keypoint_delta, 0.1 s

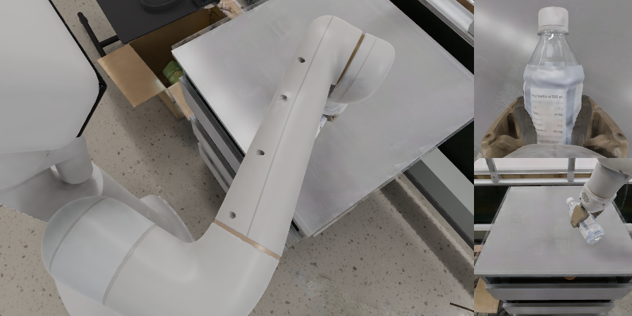R 175 603 353, 12 95 28, 87 4 -50, 61. Camera 685, 0 93 36, 100 0 0

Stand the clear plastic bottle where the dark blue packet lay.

R498499496531496494463496537
